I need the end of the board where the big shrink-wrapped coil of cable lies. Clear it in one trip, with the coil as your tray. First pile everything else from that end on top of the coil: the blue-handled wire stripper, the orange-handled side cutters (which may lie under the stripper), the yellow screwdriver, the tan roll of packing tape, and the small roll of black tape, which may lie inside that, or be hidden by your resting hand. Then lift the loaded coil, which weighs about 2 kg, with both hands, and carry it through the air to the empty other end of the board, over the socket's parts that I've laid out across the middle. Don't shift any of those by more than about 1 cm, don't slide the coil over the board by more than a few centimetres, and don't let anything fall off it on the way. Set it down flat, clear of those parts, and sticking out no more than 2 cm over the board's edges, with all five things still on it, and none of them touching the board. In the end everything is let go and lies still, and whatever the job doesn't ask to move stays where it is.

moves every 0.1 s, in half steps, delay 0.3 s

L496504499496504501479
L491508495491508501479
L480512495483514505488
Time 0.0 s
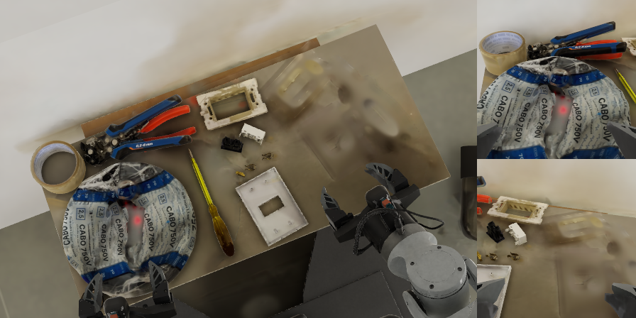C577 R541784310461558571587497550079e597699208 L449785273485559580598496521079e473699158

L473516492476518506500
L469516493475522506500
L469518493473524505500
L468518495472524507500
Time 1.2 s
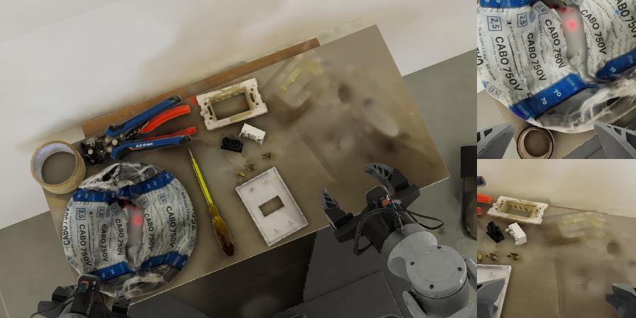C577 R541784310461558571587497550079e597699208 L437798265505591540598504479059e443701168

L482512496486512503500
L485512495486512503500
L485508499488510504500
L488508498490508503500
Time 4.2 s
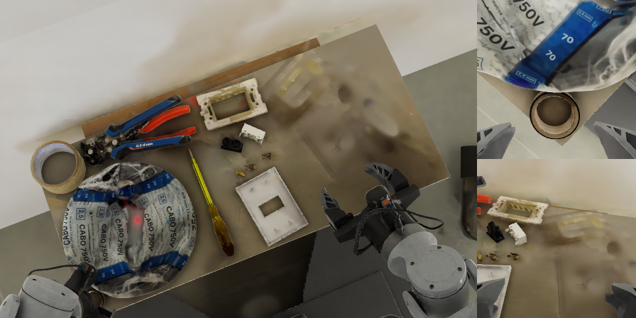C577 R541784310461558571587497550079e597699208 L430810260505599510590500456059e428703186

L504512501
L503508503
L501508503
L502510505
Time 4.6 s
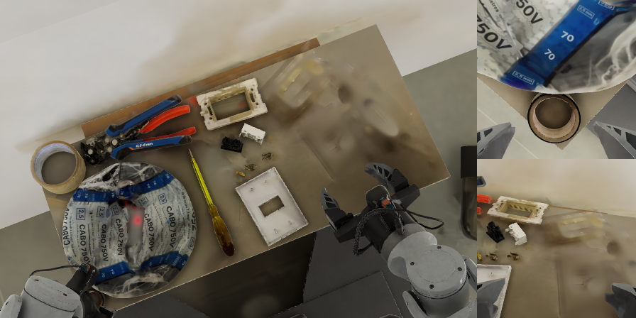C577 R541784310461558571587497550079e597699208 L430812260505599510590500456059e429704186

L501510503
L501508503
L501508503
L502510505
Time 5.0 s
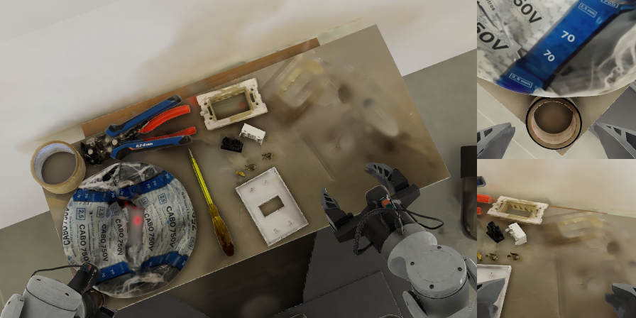C577 R541784310461558571587497550079e597699208 L430813260505599510590500456059e430705187

L502512505
L501508503
L501506503
L501506503
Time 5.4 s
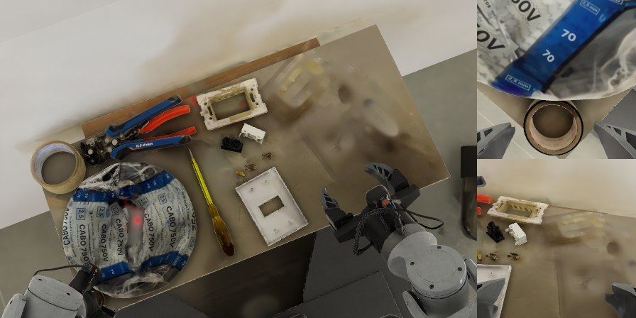C577 R541784310461558571587497550079e597699208 L430815260505599510590500456059e430706188

L503508503e513508500
L503508503e513508500
L504508501
L500500500
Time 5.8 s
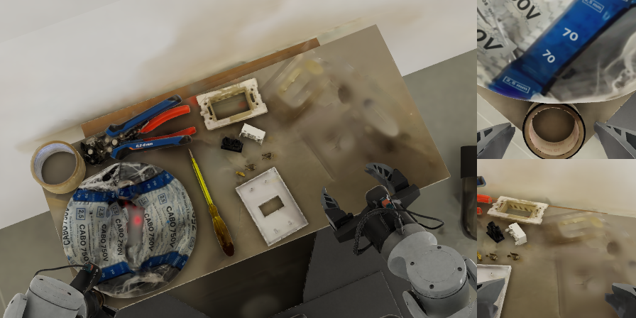C577 R541784310461558571587497550079e597699208 L430817261505599510590500456059e431706189

hold
L500498500
hold
L500496500
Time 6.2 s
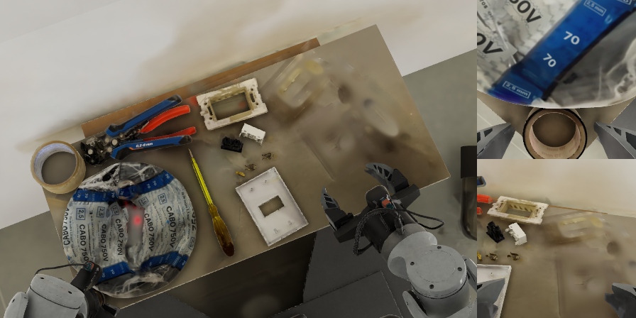C577 R541784310461558571587497550079e597699208 L430817261506599510590500456059e432707189

L500494500
L500496500500500500460
L502498501500500500460
L503498499500500500460
L502498501500500500460
L502500501500500500460
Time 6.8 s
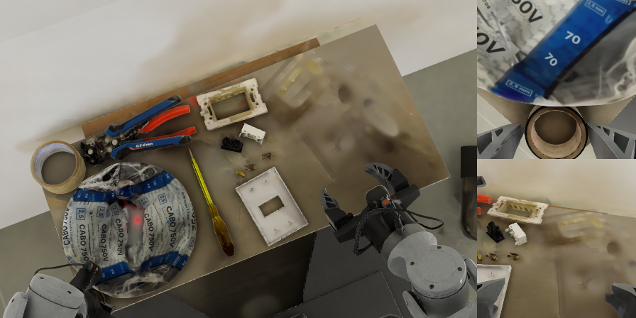C577 R541784310461558571587497550079e597699208 L430816261505599510590500456043e432707189

L500500500500500500460
L500490500
L500480500
L502460501
L502444501
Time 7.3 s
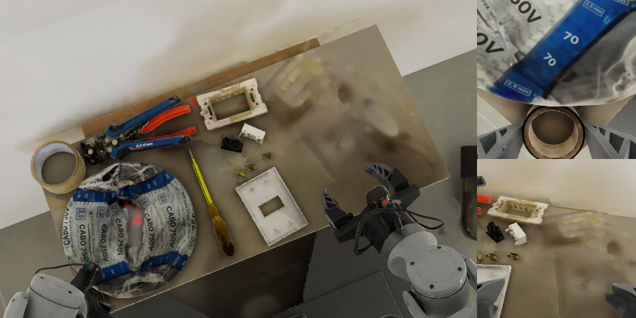C577 R541784310461558571587497550079e597699208 L430816261505599510590500456040e431706188

L501436503
L501436503
L502462501
L501488503
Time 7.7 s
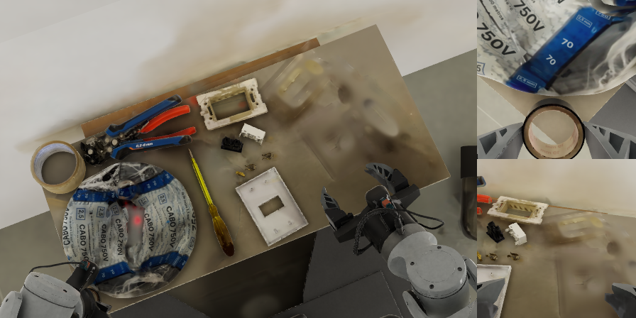C577 R541784310461558571587497550079e597699208 L430807261505599510590500456040e429704186

hold
hold
hold
L512500513
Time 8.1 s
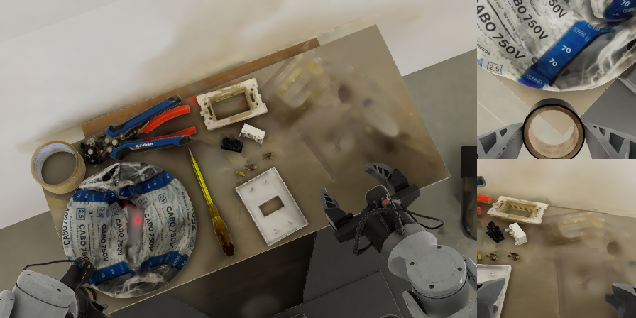C577 R541784310461558571587497550079e597699208 L430801261505599510590500456040e427701184

L520500526
L532500548501500503490
L537500558500500506490
L539500557
L535500557502500505490
L536502560502500507490
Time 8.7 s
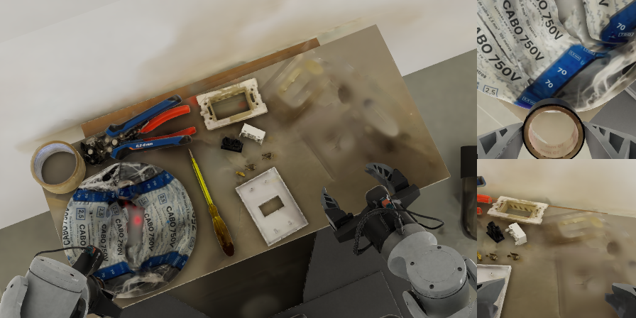C577 R541784310461558571587497550079e597699208 L435801267504599509590501457040e430705188

L546502555e598554539
L542506553500496500490
L534508559501498504490
L531506545
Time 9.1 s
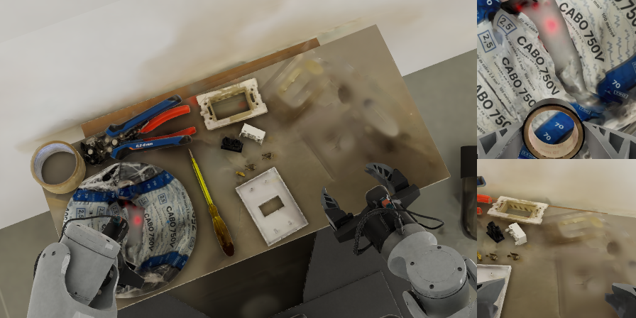C577 R541784310461558571587497550079e597699208 L442801278499599510589505455040e442714196

L519524524
L506542513e552512527
L504544506e556512522
L507538498
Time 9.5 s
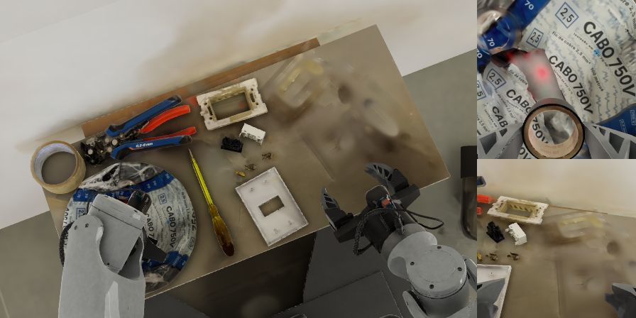C577 R541784310461558571587497550079e597699208 L449803288498599510590507456040e453719204

L498526495
L499514497
L499504504499500502514e519502507
L499502502499500502514e519502507
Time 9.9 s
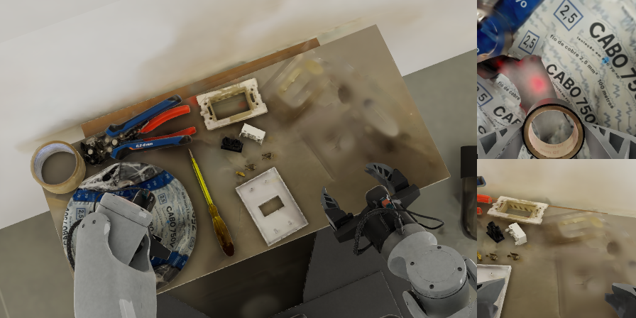C577 R541784310461558571587497550079e597699208 L449811289497599510590507456040e460720208

L504500501501498498512
L499502497
hold
hold
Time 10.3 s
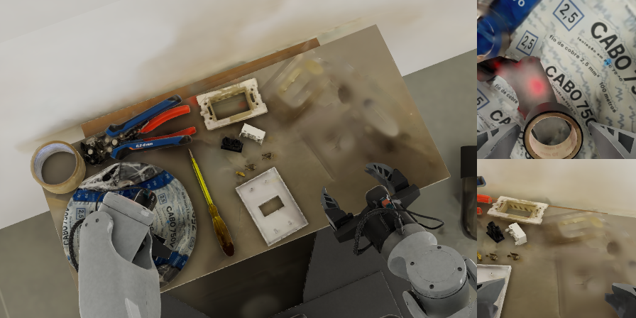C577 R541784310461558571587497550079e597699208 L449811289497599510590507456052e463721209

hold
L501490498
L501480498
L497460501
L497446501e505500487
L496452505e516502491
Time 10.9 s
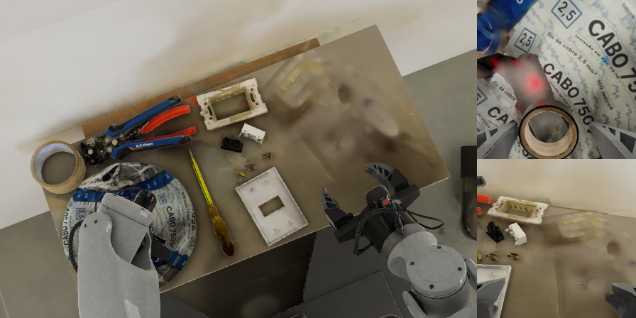C577 R541784310461558571587497550079e597699208 L450811289497600510590506457052e463721208

L502466505
L499482502
L497492501
hold
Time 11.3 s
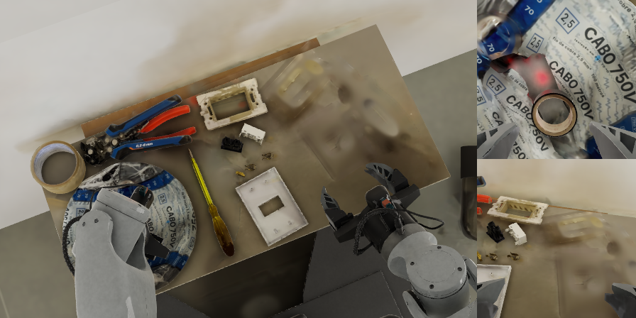C577 R541784310461558571587497550079e597699208 L449802289497600510590507456052e463721206

hold
L489498507502496501477
L479498512504490499477
L460498524510478497486
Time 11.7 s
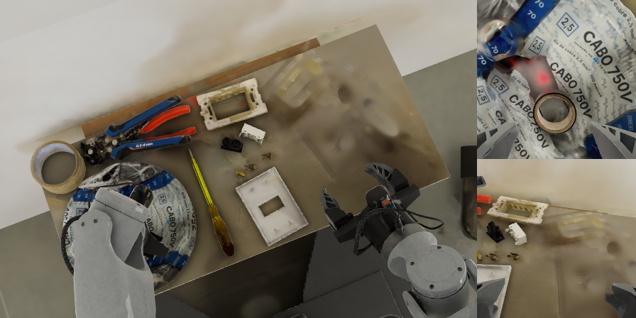C577 R541784310461558571587497550079e597699208 L449801289497599510590507457052e463721206

L444498531512470496500e546502531
L434496536514466497500e551502542
L438496535515464495500
L458498521510478497500
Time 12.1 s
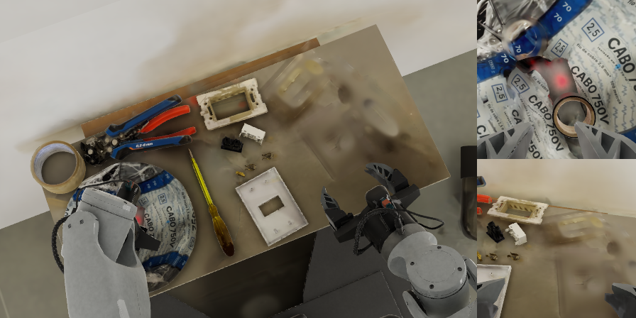C577 R541784310461558571587497550079e597699208 L444800292497599514594508466031e465721208

L460498524510480497500
L448498532512472496500e523494549
L458496523510478497500e525494543
L462496524510476495500
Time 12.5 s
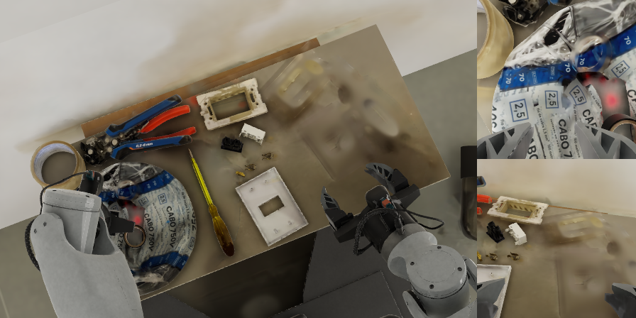C577 R541784310461558571587497550079e597699208 L433800298495598522599508486031e471721215

L444498531512470496500
L460496524509480499500
L464496523510480497500
L460498528510476495500
